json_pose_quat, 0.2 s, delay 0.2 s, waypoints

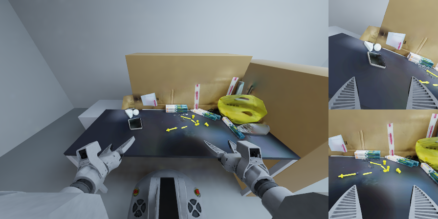R 207 -260 155, 92 1 -39, 1 -100 2, 119. L 208 245 152, 92 -3 -39, 11 -93 34, 119. Base. Camera -116 23 578, 83 0 -55, 0 -100 1
{"right": {"position": [0.207, -0.260, 0.155], "rotation": [0.004, 0.835, 0.011, 0.550], "gripper": 0.119}, "left": {"position": [0.208, 0.245, 0.152], "rotation": [0.115, 0.820, 0.142, 0.542], "gripper": 0.119}, "base": [0.000, 0.000, 0.000]}

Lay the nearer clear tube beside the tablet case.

{"base": [0.027, 0.010, -0.002]}
